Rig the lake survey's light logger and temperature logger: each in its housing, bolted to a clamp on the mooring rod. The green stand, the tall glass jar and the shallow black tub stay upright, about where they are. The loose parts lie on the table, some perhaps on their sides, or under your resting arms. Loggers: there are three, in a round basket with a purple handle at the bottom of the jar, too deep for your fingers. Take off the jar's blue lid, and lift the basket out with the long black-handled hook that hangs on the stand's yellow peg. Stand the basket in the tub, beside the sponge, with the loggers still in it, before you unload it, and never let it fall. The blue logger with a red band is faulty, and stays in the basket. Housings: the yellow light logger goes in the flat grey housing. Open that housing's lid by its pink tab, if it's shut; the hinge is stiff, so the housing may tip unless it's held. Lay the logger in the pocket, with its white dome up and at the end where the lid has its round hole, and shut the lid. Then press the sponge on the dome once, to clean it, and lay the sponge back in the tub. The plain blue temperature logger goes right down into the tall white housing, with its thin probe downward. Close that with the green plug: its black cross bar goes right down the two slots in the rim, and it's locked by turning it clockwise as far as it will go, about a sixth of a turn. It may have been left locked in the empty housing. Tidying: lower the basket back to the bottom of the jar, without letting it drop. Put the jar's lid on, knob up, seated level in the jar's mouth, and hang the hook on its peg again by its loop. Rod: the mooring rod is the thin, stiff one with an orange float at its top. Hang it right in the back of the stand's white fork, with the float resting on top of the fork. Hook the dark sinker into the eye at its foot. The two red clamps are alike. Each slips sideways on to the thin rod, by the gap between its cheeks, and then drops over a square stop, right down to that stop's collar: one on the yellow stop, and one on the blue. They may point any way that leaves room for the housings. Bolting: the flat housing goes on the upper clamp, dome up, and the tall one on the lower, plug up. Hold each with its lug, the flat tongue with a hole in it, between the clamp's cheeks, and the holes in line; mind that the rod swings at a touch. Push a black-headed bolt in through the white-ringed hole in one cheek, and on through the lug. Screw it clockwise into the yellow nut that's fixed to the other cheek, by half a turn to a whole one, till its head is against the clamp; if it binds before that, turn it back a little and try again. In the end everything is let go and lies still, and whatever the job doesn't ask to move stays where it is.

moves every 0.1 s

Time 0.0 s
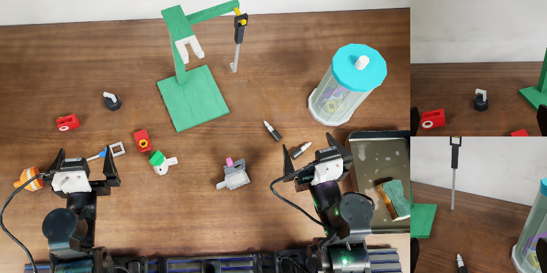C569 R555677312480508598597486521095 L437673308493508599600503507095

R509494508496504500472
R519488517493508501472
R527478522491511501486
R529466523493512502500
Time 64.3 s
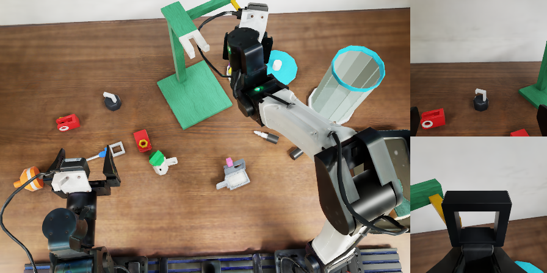C569 R528664381513526596599500486018 L437673308493508599600503507095

hold
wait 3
R500499500
R500498500
R500498500
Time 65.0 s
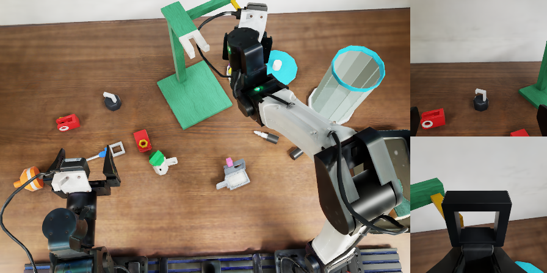C569 R527664381513526596599500487018 L437673308493508599600503507095

R500493500502501500490
R501489500
R501487500
R501485499
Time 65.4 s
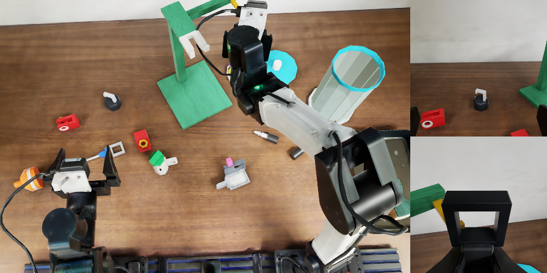C569 R527662382513526596599500487018 L437673308493508599600503507095

R501484498
R502481498
R502473498503501502490
R501465497504501503490
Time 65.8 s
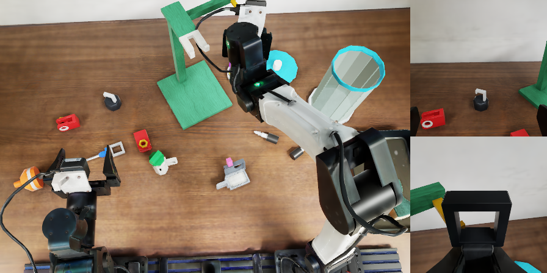C569 R527662382513529595599498487018 L437673308493508599600503507095

R504460490505501503490
R508455482506501503490
R512449476507501504490
R513444472509501505490
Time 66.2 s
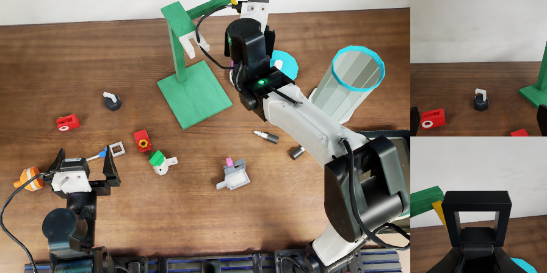C569 R529657379513530594599497487018 L437673308493508599600503507095

R512452473508501504490
R511467477505501503490
R508480481502501502490
R507485482
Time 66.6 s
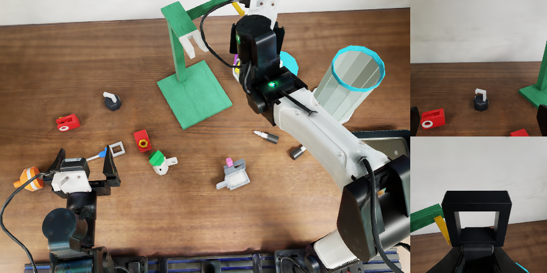C569 R530650375513528595599498487018 L437673308493508599600503507095

R507483482503501501490
R508479481504501502490
R507478483504501502490
R506480485504501502490
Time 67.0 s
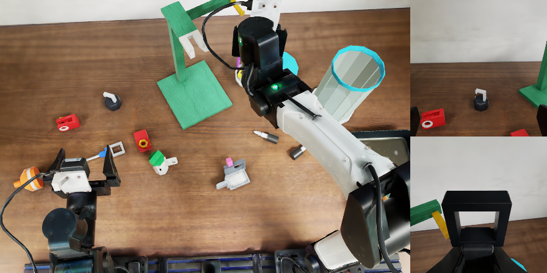C569 R531650373513529595599497487018 L437673308493508599600503507095

R505482487504501502490
R504484488504501502490
R504484488504501502490
R504483488504501502490
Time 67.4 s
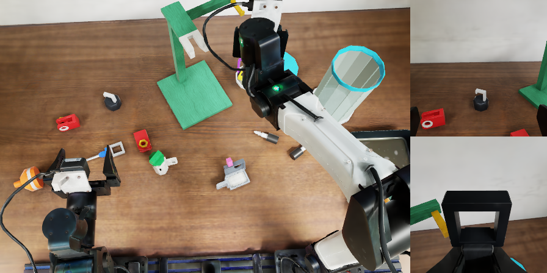C569 R532649372513529595599498487018 L437673308493508599600503507095

R503484490504501502490
R502488494503501502490
R501497497
R501503500
